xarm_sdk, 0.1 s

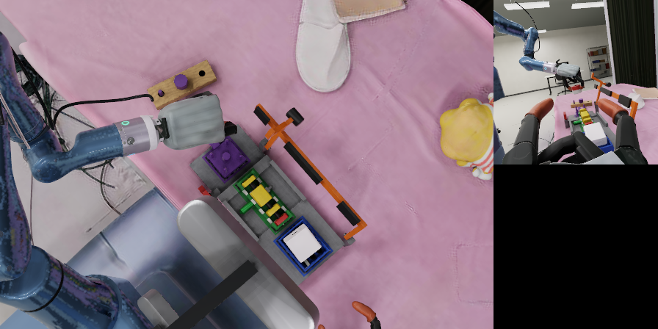R 284 -171 208, 18 97 15, 97 -16 -17, 60, tips 29 91 127, 23 142 141, 4 69 73, -14 77 68, -33 79 67. L 341 231 147, 25 13 -96, 79 -60 12, 43, tips -17 90 123, -3 128 151, 7 71 81, 25 77 72, 45 80 77. Camera 223 -9 1374, 10 11 -99, 74 -67 0
right.set_servo_cartesian([283.6, -171.3, 208.1, -47.8, -77.0, -52.3])
right.set_gripper_position(490)
right.move_thumb(28.9, 91.4, 127.3)
right.move_index(22.6, 141.9, 140.7)
right.move_middle(3.6, 69.1, 73.4)
right.move_ring(-13.6, 77.3, 67.6)
right.move_little(-32.5, 79.4, 67.3)
left.set_servo_cartesian([341.3, 230.9, 147.0, 172.8, -14.7, 54.5])
left.set_gripper_position(371)
left.move_thumb(-17.0, 90.0, 123.1)
left.move_index(-2.9, 128.1, 150.7)
left.move_middle(7.0, 71.3, 80.6)
left.move_ring(24.7, 76.8, 71.6)
left.move_little(45.0, 79.6, 77.0)

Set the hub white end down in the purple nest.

right.set_servo_cartesian([283.7, -171.2, 208.0, -47.7, -77.0, -52.4])
right.set_gripper_position(541)
right.move_thumb(28.9, 91.9, 126.9)
right.move_index(22.6, 141.4, 140.7)
right.move_ring(-13.6, 77.3, 67.5)
left.set_servo_cartesian([341.1, 207.2, 129.5, 175.0, -14.3, 51.0])
left.set_gripper_position(0)
left.move_thumb(-17.0, 89.9, 123.3)
left.move_index(-2.9, 128.0, 150.7)
left.move_little(45.1, 79.6, 77.2)
